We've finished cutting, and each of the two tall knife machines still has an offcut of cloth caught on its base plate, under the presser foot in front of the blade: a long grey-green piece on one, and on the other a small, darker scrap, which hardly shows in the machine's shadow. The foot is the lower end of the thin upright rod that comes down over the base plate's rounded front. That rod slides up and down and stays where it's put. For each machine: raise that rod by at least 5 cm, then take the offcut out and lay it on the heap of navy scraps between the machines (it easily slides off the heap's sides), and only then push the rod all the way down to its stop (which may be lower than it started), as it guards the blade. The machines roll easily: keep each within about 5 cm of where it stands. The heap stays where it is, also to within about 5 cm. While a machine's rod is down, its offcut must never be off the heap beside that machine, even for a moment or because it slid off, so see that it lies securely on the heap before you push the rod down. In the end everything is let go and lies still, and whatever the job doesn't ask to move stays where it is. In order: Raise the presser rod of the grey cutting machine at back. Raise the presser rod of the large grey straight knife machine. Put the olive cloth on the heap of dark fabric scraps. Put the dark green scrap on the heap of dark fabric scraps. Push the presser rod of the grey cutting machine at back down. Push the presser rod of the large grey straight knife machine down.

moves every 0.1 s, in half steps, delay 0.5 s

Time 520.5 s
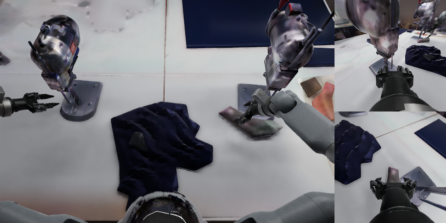C560 R594754396471589535560488579101e633648290 L379731394564557552565498424049e366658276

hold
hold
hold
hold
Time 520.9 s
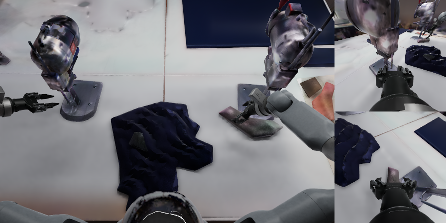C560 R593756398473589536561488578101e631646294 L379731394564557552565498424049e366658276

hold
R496522515
R491542526
R489552530
R488546527
R492532519
R494526513
R494522513
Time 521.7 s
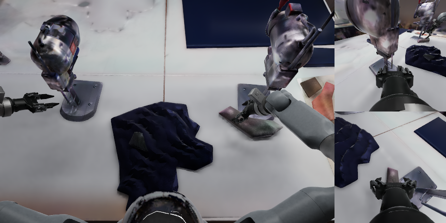C560 R592759400473589536561487578101e630647296 L379731394564557552565498424049e366658276

R492522509
R494518508
R495512506
R495508506
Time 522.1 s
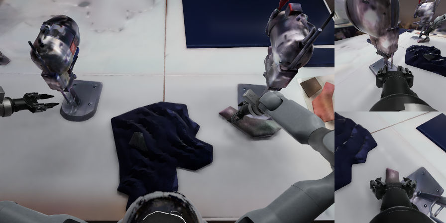C560 R591767404473589536561487578101e626651303 L379731394564557552565498424049e366658276

R495508506
R493510505
R495512503
R493510505
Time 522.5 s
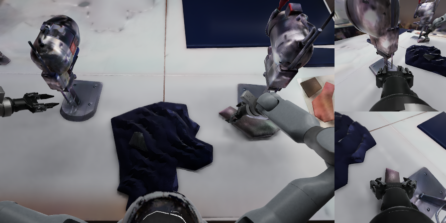C560 R590771405473590535561487578101e625653306 L379731394564557552565498424049e366658276

R496504505501500498492
R497498503501500498492
R497496500500500500484
R497496500500500500484
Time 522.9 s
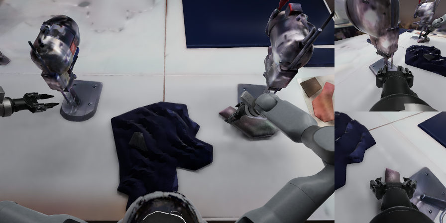C560 R589774406473590536561487578101e624654307 L379731394564557552565498424049e366658276

R496496502500500500484
R496496502500500500484
R499498502500500500484
R500500500500500500484
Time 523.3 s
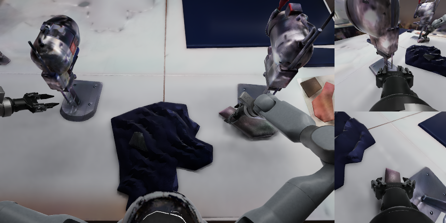C560 R589775407474590536561487578093e623654308 L379731394564557552565498424049e366658276

R500500500500500500484
R500500500500500500484
R500500500500500500484
R500500500500500500484
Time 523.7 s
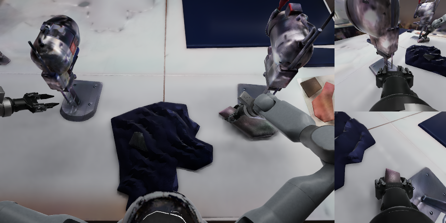C560 R589774407474590536561487578072e623654308 L379731394564557552565498424049e366658276

R500500500500500500484
R500500500500500500484
R500500500500500500492
R500500500500500500492
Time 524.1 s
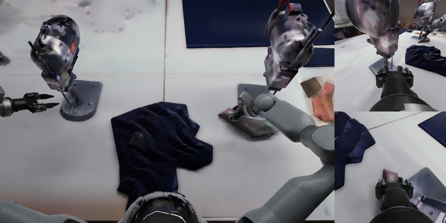C560 R589774407474590536561487578051e623654308 L379731394564557552565498424049e366658276

R500500500500500500492
hold
hold
hold
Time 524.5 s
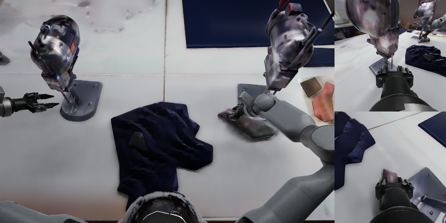C560 R589774407474590536561487578045e623654308 L379731394564557552565498424049e366658276

R498476496
R498452493
R494424485
R492416475
R485412465
R483414458
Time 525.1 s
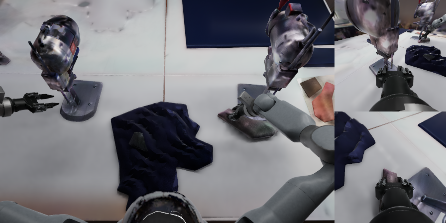C560 R588773406474590535561487578045e624653306 L379731394564557552565498424049e366658276

R478416454499498502490
R476418454497494503490
R470418458497494503490e501450457
R467420458497494503490e492444462
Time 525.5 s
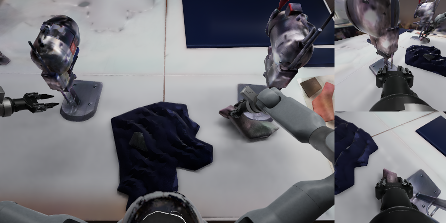C560 R587759403474590536561487578045e627647301 L379731394564557552565498424049e366658276

R460424457497494500490
R455426460497494500490
R449428461497492503490e479446475
R447426464497492503490e472436477
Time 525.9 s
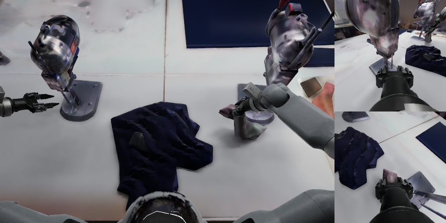C560 R583743394472590534560489579045e630640291 L379731394564557552565498424049e366658276

R448432465497494500490
R443436466496494502490
R436450474496494502490e460446496
R433460487499494502490e449440505
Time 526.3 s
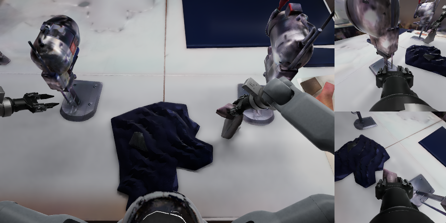C560 R574727386469590531557492582045e629631284 L379731394564557552565498424049e366658276

R452478492
R450490495498496499490
R434494498497496500490e446462525
R438496501497496500490e437456526
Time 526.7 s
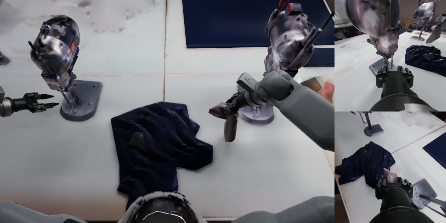C560 R562714379466590526553496584045e624621281 L379731394564557552565498424049e366658276

R447504505498496499490
R441508509497496500490
R441510506496496502490e439474530
R440512507499496502490e429470530
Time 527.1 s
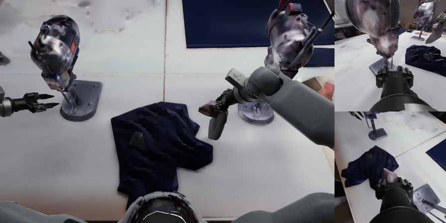C560 R550709378464590524551497586045e616613283 L379731394564557552565498424049e366658276

R444518511498496499490
R448520509
R443522510e436488531
R437524511e429486530
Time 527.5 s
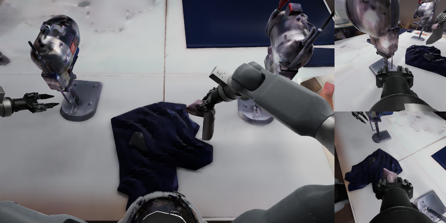C560 R537710378462590521548499588045e605607289 L379731394564557552565498424049e366658276

R450526511
R450532511
R440534513
R444532508
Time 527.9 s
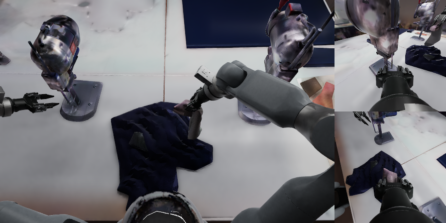C560 R525713379461590519546501589045e594604295 L379731394564557552565498424049e366658276

R448534509
R445538514
R448536509
R448538509
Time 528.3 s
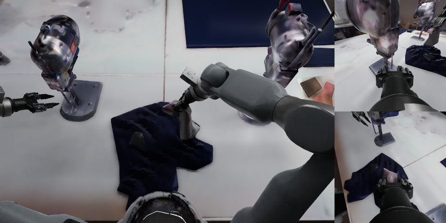C560 R514718382462590520547500589045e583603301 L379731394564557552565498424049e366658276

R446542513
R451540509e487540541
R453540510e493546543
R446544513
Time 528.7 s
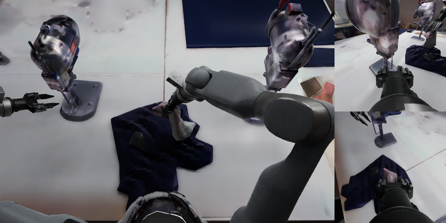C560 R503725383462590519546501589045e576607309 L379731394564557552565498424049e366658276

R451542509
R452544508
R450546514e484554539
R454544509e491556539
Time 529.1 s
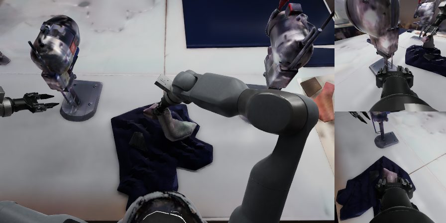C560 R492733386462590520546500589045e569613317 L379731394564557552565498424049e366658276

R462540505
R472534508
R478532505
R482526503e503536518
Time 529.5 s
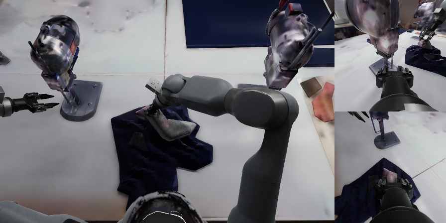C560 R483741388462590520546500589045e565620322 L379731394564557552565498424049e366658276

R489516504e513532516
R492514501
R496514505
R495516503
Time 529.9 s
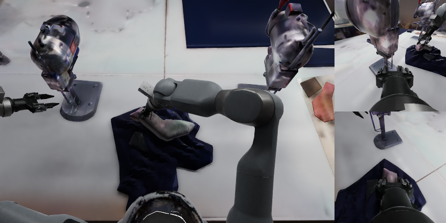C560 R477748389462590519546500589045e562628328 L379731394564557552565498424049e366658276

R495516503
R496514502e508524509
R497516503e510524510
R496512502
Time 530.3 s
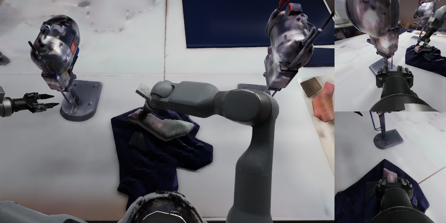C560 R474752389462590519546501589045e563633331 L379731394564557552565498424049e366658276

R500506503
hold
hold
hold
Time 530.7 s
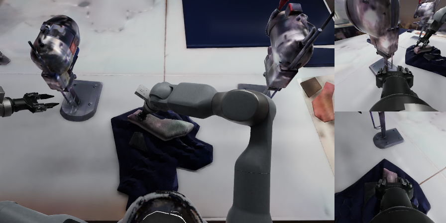C560 R473754389462590520546500589045e562636332 L379731394564557552565498424049e366658276

R499502502500500500540
R500502500500500500540
R500502500500500500540
R500500500500500500528
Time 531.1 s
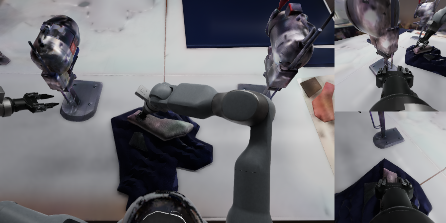C560 R473755389462590519546501589045e563637332 L379731394564557552565498424049e366658276

R500500500500500500516
R500500500500500500507
hold
hold
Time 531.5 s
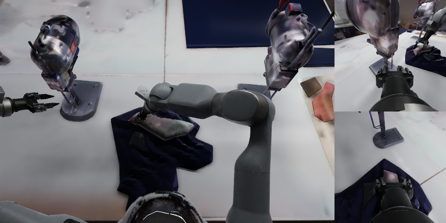C560 R473755390462590519546501589077e563637332 L379731394564557552565498424049e366658276

hold
hold
R508456496
R518412491
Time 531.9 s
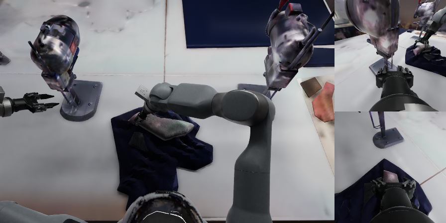C560 R473755390462590519546501589098e563637332 L379731394564557552565498424049e366658276

R533384494
R546388491
R559422488503502503500
R562446491505504504500
R567464488502506504500e547454456
R542480493e514460465
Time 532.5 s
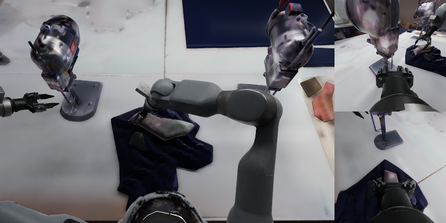C560 R475745388462590519546501589098e567631329 L379731394564557552564498424049e366658276

R549488494504504501494
R563494489506506505494
R580490491506510508495
R552494491502506504500e528478466
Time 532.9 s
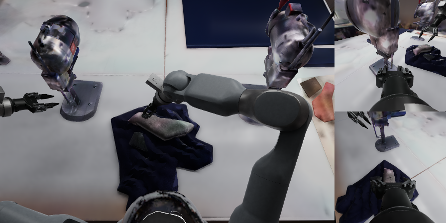C560 R486731386460589521548500588098e578621321 L379731394564557552564498424049e366658276

R549494491502506504500e519474464
R563492492506506505500
R583494490505510507500
R552496491502506504500
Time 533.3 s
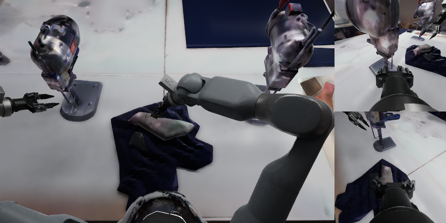C560 R497727385458587526551499586094e585616314 L379731394564557552564498424049e366658276

R548496492505506504493
R559494494508508506493e546498460
R579496492506510508495e560504448
R550498492502506504500
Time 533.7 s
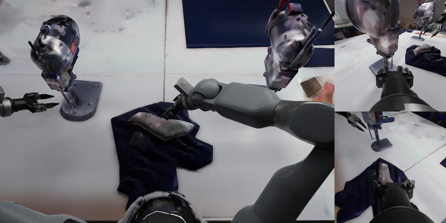C560 R508726384456584531555498584093e593613307 L379731394564557552564498424049e366658276

R549498494501506506493
R561496498505506507493
R580498501506510508495
R549500496503506505500
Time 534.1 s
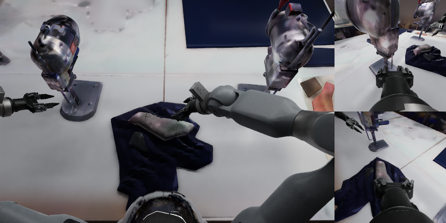C560 R521725383454580537559497581087e604614299 L379731394564557552564498424049e366658276

R547500497502506507494
R561498498505508507494
R580502501506510508495e564544444
R547500500503506505500e543534463
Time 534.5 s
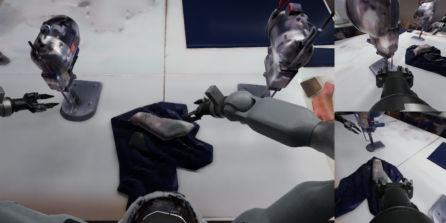C560 R531724382452578541562497578081e612616293 L379731394564557552564498424049e366658276

R547500500502508507494
R561496501505508507494
R577502501505510509500
R548500501503506505500
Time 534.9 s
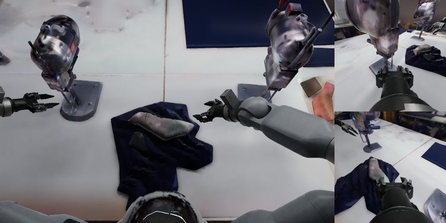C560 R543724382451574546565496575076e621620285 L379731394564557552564498424049e366658276

R550498502503506505494
R563496502506508508494e536548449
R580502503505512509500e542562439
R548500501502506507500
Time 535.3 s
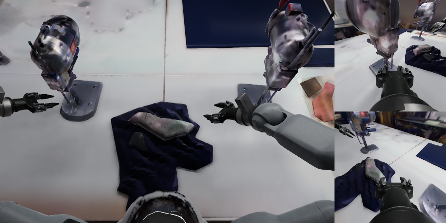C560 R554724382450571550569497572070e630627276 L379731394564557552564498424049e366658276

R549496504505506507494
R563498502508508506494
R577502504506512508495
R549498504503506505500
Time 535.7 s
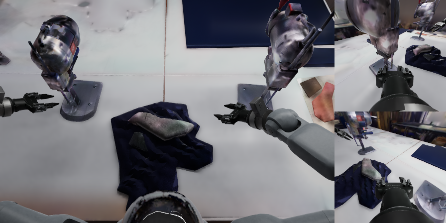C560 R565724382450567555572497569065e636634268 L379731394564557552564498424049e366658276

R550498505503506505493
R563498502505508507494
R581502502506510508500e505512468
R553500502503506505500e504510480
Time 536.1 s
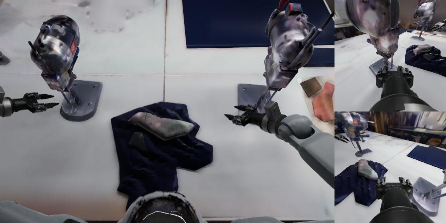C560 R577724382450562560576498566059e640641259 L379731394564557552564498424049e366658276

R553502502500504503495
R561500501500500500495
R583502503
R556500504
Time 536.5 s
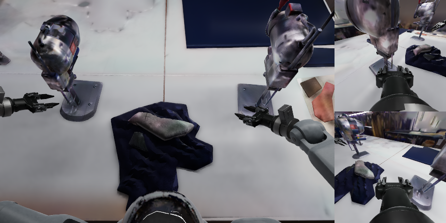C560 R588724383450558564578500562054e642644254 L379731394564557552564498424049e366658276

R556500504
R561500501
R583504503
R553504502
